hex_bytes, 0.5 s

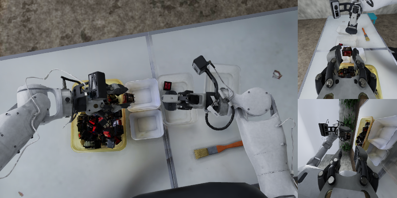R 47 896 205, -99 7 8, 8 99 12, 38. L -69 891 207, 94 30 15, 15 2 -99, 30. Camera 1078, 0 97 22, 100 0 0

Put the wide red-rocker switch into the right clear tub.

7F37F88989407908E1B1188281D8C981F9B07E6DF0
